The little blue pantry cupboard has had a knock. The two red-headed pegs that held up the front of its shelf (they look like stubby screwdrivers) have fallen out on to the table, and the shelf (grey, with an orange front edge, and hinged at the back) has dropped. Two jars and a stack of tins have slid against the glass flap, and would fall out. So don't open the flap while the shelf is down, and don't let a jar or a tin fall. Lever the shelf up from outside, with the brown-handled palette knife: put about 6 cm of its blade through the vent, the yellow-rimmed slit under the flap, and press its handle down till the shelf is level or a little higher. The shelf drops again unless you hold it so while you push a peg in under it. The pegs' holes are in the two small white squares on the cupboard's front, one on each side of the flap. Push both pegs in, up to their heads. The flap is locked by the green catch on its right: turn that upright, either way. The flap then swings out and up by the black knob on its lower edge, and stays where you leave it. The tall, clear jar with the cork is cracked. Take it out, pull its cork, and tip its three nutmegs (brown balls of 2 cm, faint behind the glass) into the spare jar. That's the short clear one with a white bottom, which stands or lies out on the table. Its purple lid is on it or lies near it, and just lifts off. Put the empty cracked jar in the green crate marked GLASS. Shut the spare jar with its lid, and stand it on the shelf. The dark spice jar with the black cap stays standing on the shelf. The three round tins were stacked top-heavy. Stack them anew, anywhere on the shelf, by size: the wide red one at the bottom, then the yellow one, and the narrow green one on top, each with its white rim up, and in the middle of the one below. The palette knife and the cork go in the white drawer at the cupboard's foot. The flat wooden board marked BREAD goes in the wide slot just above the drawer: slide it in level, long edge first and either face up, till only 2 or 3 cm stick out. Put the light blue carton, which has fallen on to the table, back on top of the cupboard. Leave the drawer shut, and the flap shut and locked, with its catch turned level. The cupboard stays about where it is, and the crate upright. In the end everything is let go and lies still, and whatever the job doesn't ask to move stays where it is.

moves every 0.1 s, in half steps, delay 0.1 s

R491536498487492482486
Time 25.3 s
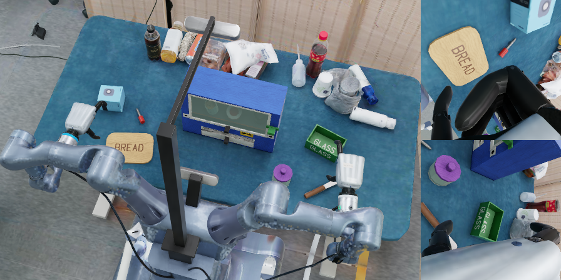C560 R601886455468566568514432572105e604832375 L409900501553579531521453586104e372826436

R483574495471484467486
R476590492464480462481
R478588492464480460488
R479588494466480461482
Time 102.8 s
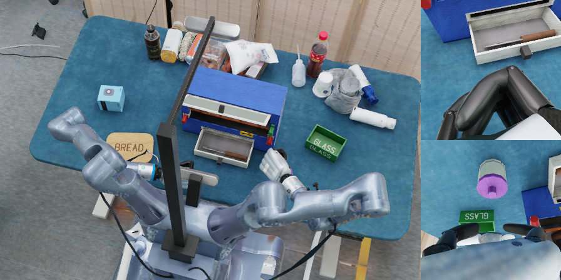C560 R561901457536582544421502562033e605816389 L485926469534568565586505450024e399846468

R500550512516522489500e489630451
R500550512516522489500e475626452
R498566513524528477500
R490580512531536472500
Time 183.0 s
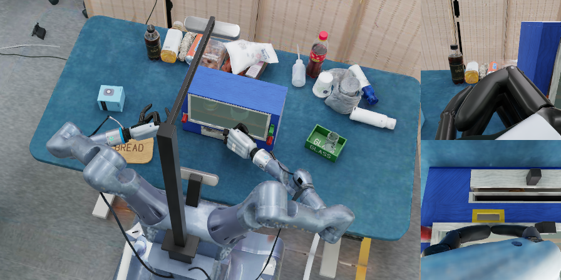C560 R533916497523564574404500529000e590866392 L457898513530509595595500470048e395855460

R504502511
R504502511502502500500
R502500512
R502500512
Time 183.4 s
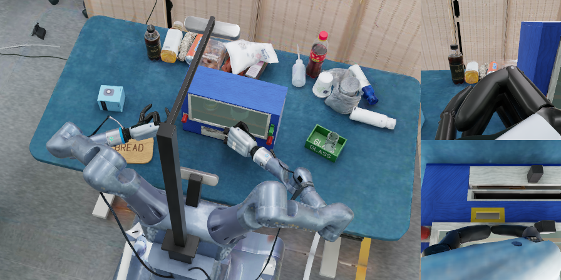C560 R534916499523563574404500530000e589867393 L457898513530509595595500470048e395855460

R504502511
R504502511502500500500
R503502508
R500500500
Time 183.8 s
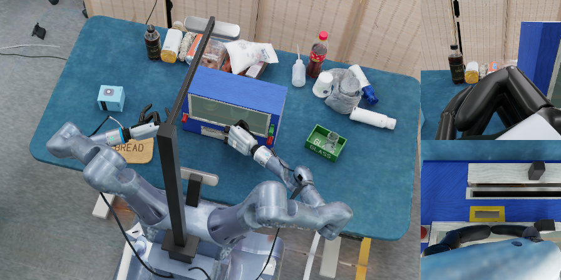C560 R534916500522563575404500529000e589867394 L457898513530509595595500470048e395855460

R500500500
R502500498
hold
hold
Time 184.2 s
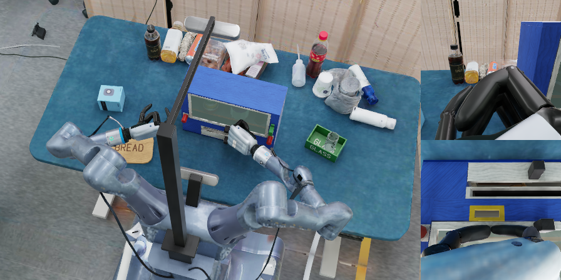C560 R534916500523563575404500529000e589867393 L457898513530509595595500470048e395855460

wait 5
R495502483
R489502463
R491500453498498500514
R497496452498500500506
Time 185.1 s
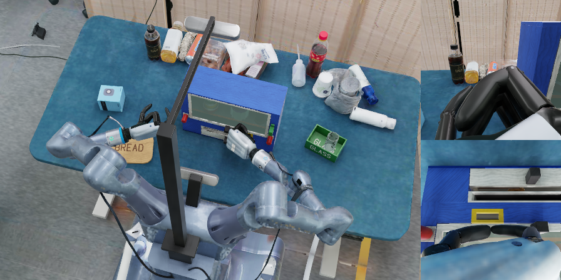C560 R532916496523562575404500529001e590866390 L457898513530509595595500470048e395855460

R537466448492500499515
R573438442485500497516
R599424451486502492522
R600424457486502492516e548374461
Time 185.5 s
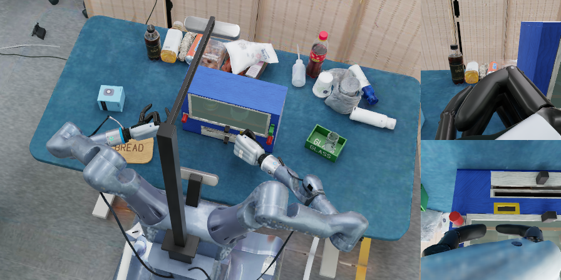C560 R543905483523568569404503529019e598853382 L457898513530509595595500470048e395855460

R572450491491500496509
R540474521
R519490535
R511494537
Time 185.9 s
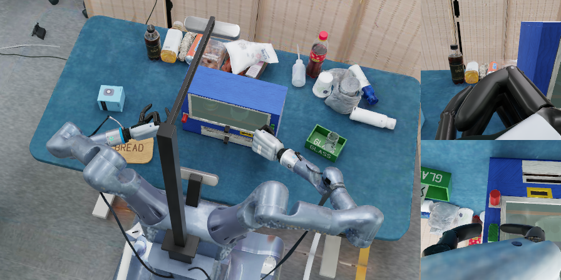C560 R554899485525571566405506529025e603840381 L457898513530509595595500470048e395855460

R505496528
R501496518
R499498508500500500482
R499498504500500500482
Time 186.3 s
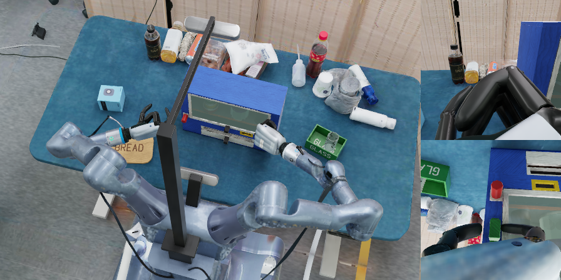C560 R555899488525571566405507529024e604840385 L457898513530509595595500470048e395855460

R498498502500500500492
hold
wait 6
R502500502495500485500
R502500502491500471500
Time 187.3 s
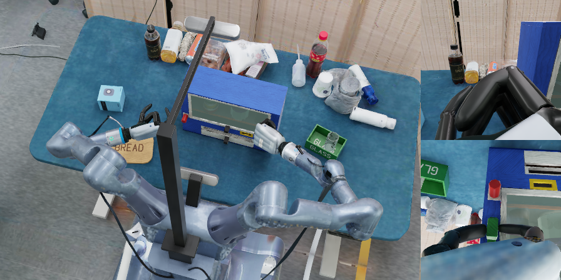C560 R555898488527571565405510529015e604836387 L457898513530509595595500470048e395855460

R502498502490500465500
R502498502491500463500
R502498502491498463500
R502498502491498463500
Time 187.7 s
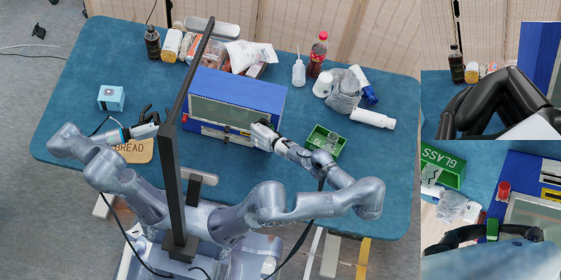C560 R555898488544567560410535527015e604822398 L457898513530509595595500470048e395855460

R502500502491498463500
R502498502491498463500
R502500502489500463500
R502500502489500463500
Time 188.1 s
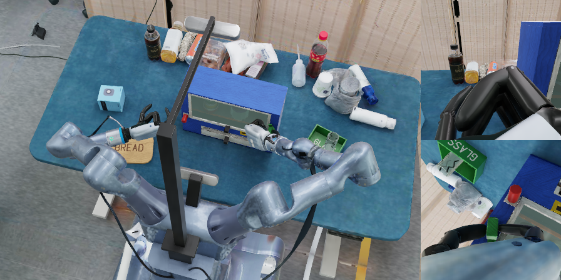C560 R555898488560558555422558523015e597806414 L457898513530509595595500470048e395855460

R502500502489500463500
R500500502490500465500
R502500502490500465500
R502500500489500463500e382452564
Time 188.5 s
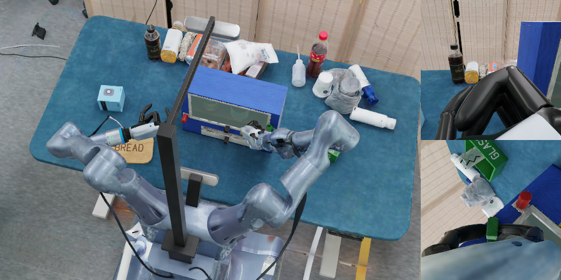C560 R554898489573546551439577518015e579793430 L457898513530509595595500470048e395855460

R502500500491500463500e372458556
R502500502491498463500
R500500502489498463500
R502500500489500463500
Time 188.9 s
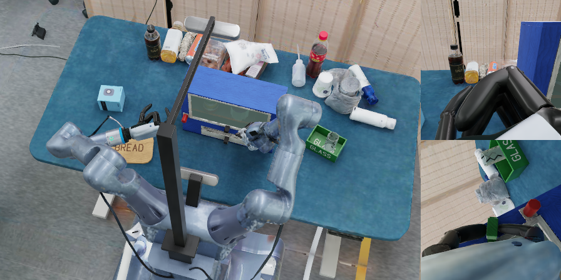C560 R554898489582530549460591511015e554787439 L457898513530509595595500470048e395855460

R502500500490500465500
R502500500490500465500
R502500500489500463500
R502502500489500463500
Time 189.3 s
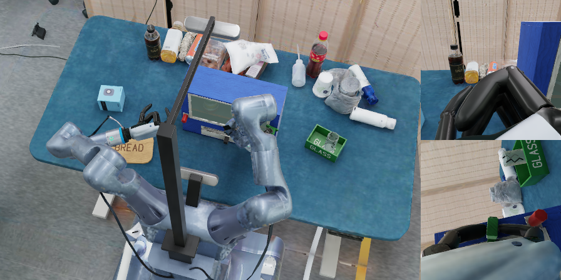C560 R554898489586514548481598505015e531787441 L457898513530509595595500470049e395855460

R502502500492502465500
R502504498492504467500e459548510
R502504498494504481500
R502504498
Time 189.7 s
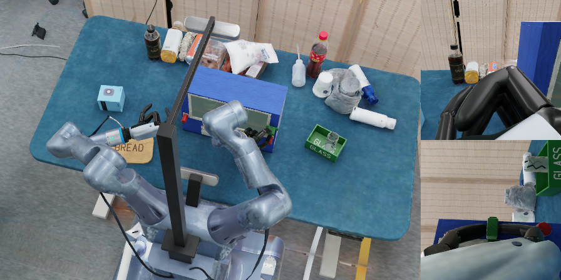C560 R554898489588496547506600498015e515795440 L457898513530509595595500470049e395855460

R502502500
hold
hold
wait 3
R502502500500498500519
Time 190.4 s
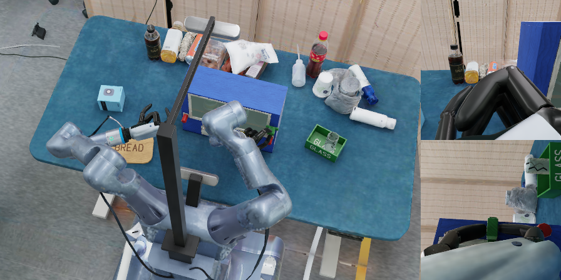C560 R554898489588496547506600498015e515795440 L457898513530509595595500470049e395855460

R502502500500498500519
R500502500500498500509
R496504499
R498504498
